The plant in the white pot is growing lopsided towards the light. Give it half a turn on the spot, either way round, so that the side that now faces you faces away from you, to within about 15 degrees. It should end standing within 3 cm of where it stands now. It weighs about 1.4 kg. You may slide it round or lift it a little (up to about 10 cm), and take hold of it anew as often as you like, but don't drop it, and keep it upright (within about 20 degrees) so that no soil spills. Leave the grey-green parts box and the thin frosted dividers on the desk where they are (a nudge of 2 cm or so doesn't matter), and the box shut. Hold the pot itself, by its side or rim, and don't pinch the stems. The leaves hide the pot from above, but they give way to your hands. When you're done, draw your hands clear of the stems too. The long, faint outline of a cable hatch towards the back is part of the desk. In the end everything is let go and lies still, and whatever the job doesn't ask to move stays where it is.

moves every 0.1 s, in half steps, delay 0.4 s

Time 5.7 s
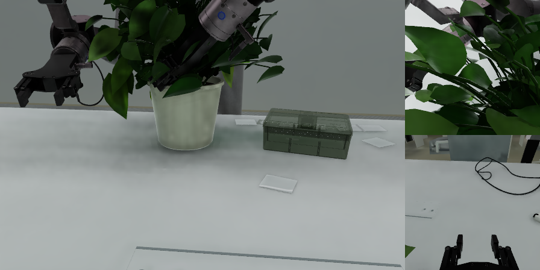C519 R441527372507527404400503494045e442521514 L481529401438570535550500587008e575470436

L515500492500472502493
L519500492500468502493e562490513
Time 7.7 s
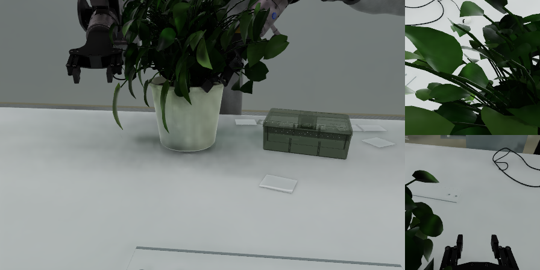C519 R457521388514537408401501485045e441521524 L499529397440571463449502586008e609485458

R550500547517486504500e477496497 L503504528504472502493
R543496537513488505500 L499504526504480502493e493514505
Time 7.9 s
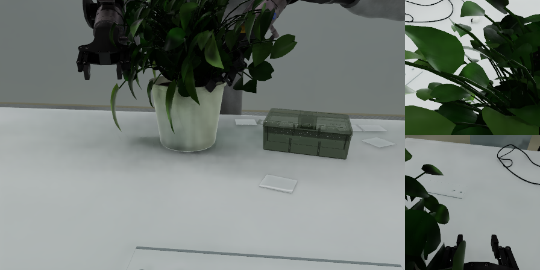C519 R460520393516541410401500483045e441520526 L501529398443570457441502581008e609488460

R535500528513486505500 L499504528504478502493e489516505
R533510528517484506500 L503504528502472500493
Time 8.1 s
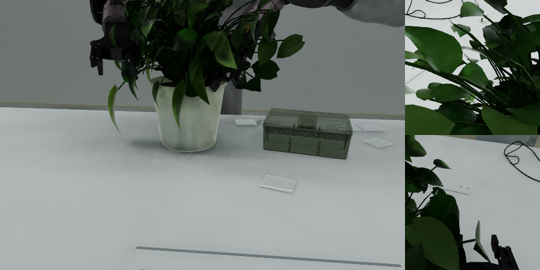C519 R465520396518544412402500480045e440520527 L503529398447570452434502575008e609491463

R526506517511488505500 L497504527502480500493
R515510508508490503500 L495504527504484502493
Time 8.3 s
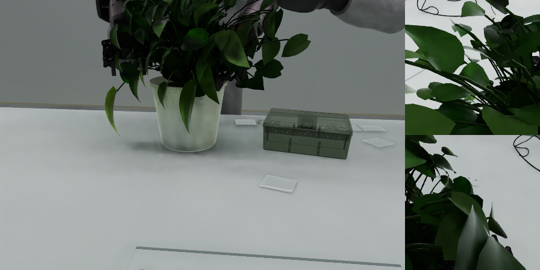C519 R469520401521550416403500475045e438520527 L504529400452570447427501568008e608494465

R511522507510488503500 L497506528504482502493
R507524505511490505500 L495506529504482502493
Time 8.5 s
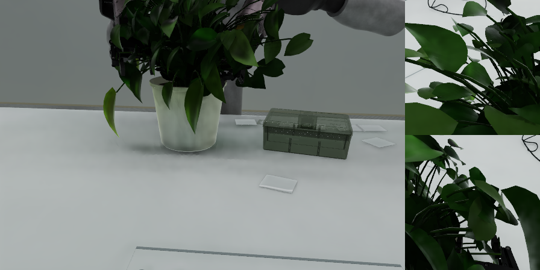C519 R472521404524555420404500471045e437520525 L505529401458570442420501560008e607496465

R505520506509492505500 L495506525504488500493
R502516502506496503500e456486483 L493506525504488500493
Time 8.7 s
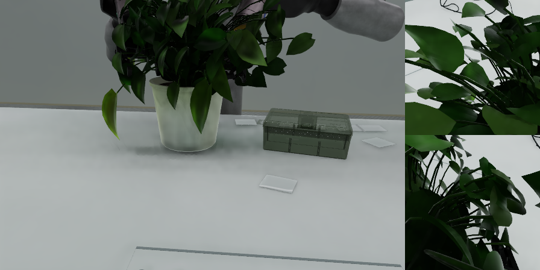C519 R474522406526558423405500467045e436520523 L506529402462570439416502554008e605498467

R498516500e465488490 L495506527504484500493
R498516500 L495506531504482500493
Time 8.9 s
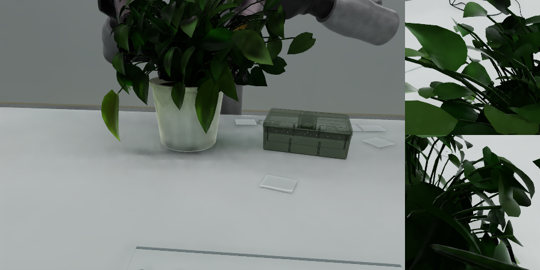C519 R475524406529561426407500464045e434519522 L507529403467569436412501547008e603501468

R500516502502498502500 L493508527502490504493
R500512504 L490508521
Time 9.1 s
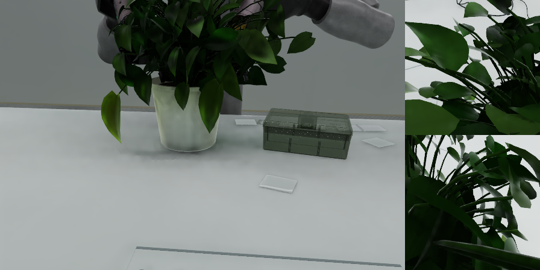C519 R476526407530563428408501462045e430518520 L508529403470569434409501542008e601502468

R502506502 L490508519506504499494e491510507
R502502502 L490508519506504497494e491508507
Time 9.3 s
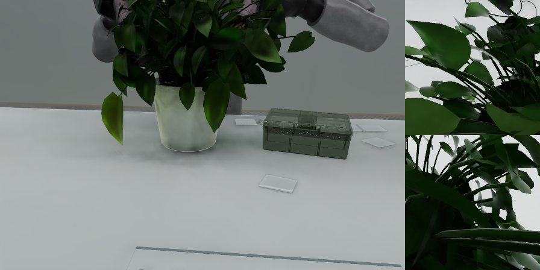C519 R476527406530563428408500462045e427517519 L508529404475569432406500535008e599504469

L490508519
R502502502 L490508517
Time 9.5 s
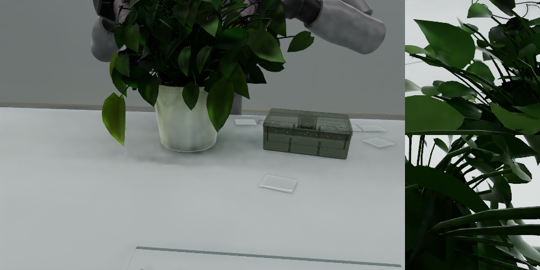C519 R475528406530564429408500462045e427517519 L509529405476568431405499531007e598506470

L491508513e500498496
L495506509e503494494
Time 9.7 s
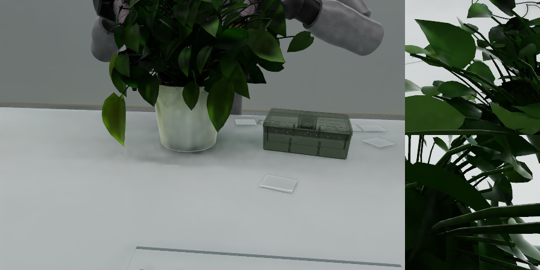C519 R475528406530564429408500462045e427517519 L509529405476568431405499532007e597506471

L500506504
L500506504
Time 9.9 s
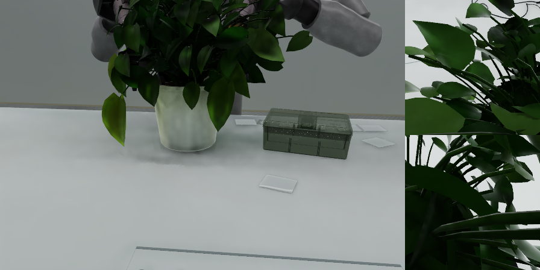C519 R476528406530564429408500461045e427517519 L508529406476569431405499532007e597507471

L500506504
L500504504e507492491
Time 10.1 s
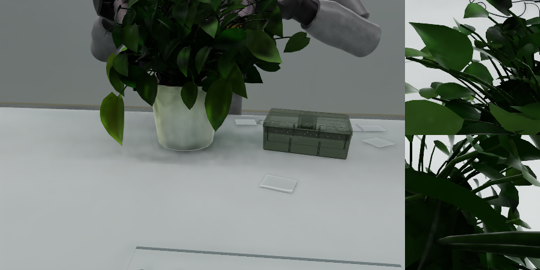C519 R476528407530564429408500461045e427517519 L507529407476569432405499533007e596507471

L500504504e510486485
L500504502
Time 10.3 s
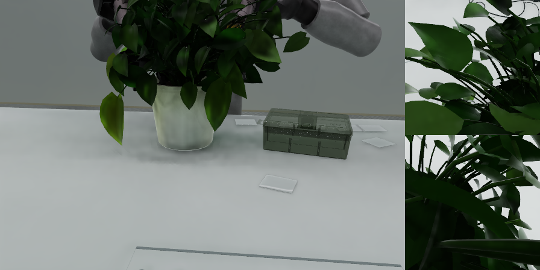C519 R476528407530564429408500461045e426517519 L507529407475569432406499533007e596507472

L500504502
L500504502e505494493
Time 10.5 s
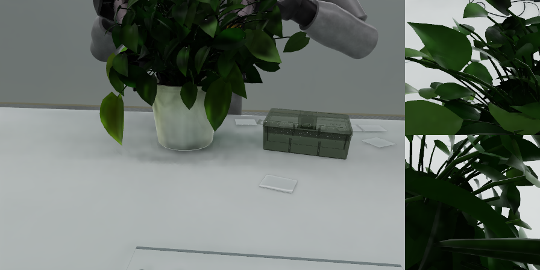C519 R476528407530564429408500461045e426517519 L507529407476569432406499533007e596508473

L500504502e511486487
L500504502e512484483
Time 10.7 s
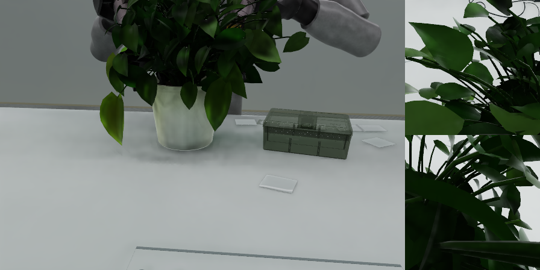C519 R476528407530564429408500461045e426517519 L507529407475569432406499533007e596507472

L500504502e512484483
R500500502500500500460 L500502502502500500538
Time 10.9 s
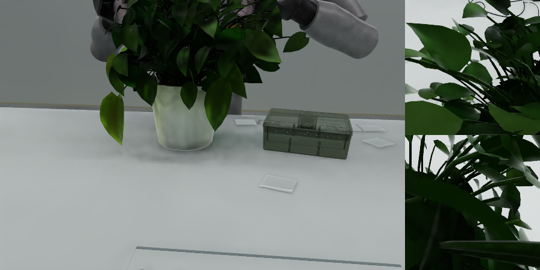C519 R476528407530564429408500461045e426517519 L507529407475569432406499533007e596508473

R500500502500500500460 L500500502502500500538
R500500502500498500468 L502492498500498500531
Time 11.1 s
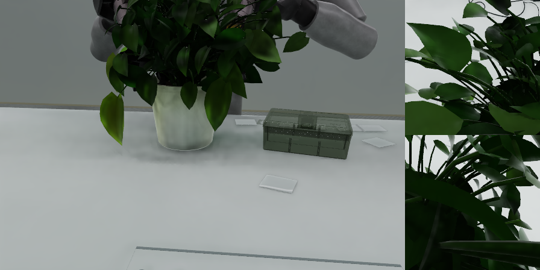C519 R476528407530564429408500461045e426517519 L507529407475569432406499533007e595509473

R500502502500500500488e484492500 L503480492498498500511
R496502500500500500494 L504472496
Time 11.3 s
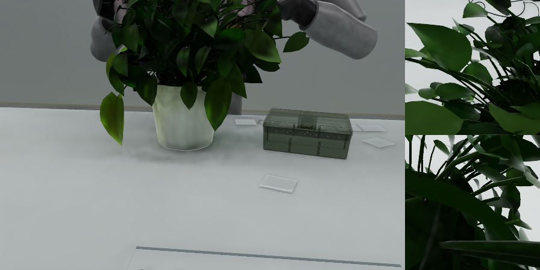C519 R476528407530564429408500461039e426517519 L507529407475569432406499533010e595509473

R498504500498500502494 L506466495e383566604
R500504498500496502494 L522468498497488506500
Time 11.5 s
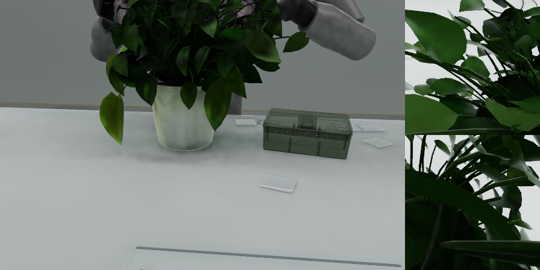C519 R476528407530564430408500461010e426517519 L507530408475570433406499534037e594510475

R502504496500494500494 L541458485487482506500
R501504494500488500494 L558464479482482504500
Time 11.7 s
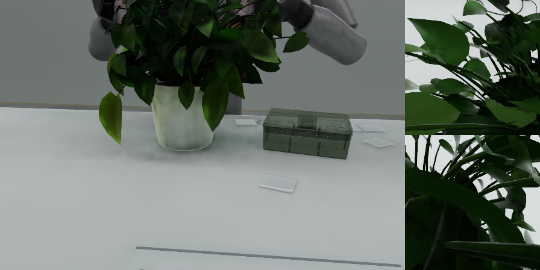C519 R476529407531564430408501461007e425516519 L507528407475570432406501535043e589515481

R503504492502484500494e439466473 L572474476482482504500
R503504494502486500494e438464471 L570484478486486502500
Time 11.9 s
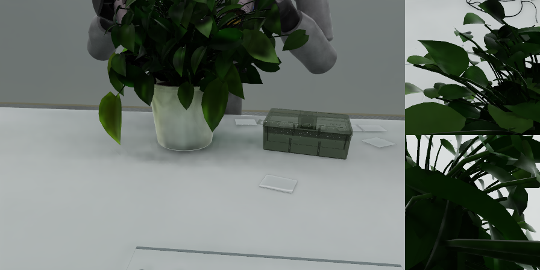C519 R476529407531564430408500460007e424516519 L508525407476570432406500534043e579520490

R505504491500482502494 L570490478488488499500
R509504489500476500494 L574492476486486500500
